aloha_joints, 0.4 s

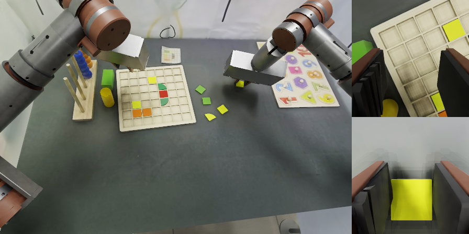R joints -39 90 58 -56 9 88 55, 610 -134 27, 35 -11 -93, -29 -96 1, 25. L joints -128 -82 128 -92 -19 97 -33, 604 227 110, 35 -12 -93, -34 -94 0, 32. Camera 205 163 564, 46 -12 -88, -8 -99 9
[-2.230, -1.433, 2.230, -1.614, -0.336, 1.698, -0.568, 0.44, -0.674, 1.572, 1.009, -0.977, 0.150, 1.542, 0.952, 0.34]

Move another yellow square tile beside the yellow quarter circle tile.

[-2.230, -1.433, 2.230, -1.614, -0.336, 1.698, -0.568, 0.43, -0.657, 1.621, 1.012, -1.013, 0.095, 1.665, 1.105, 0.29]
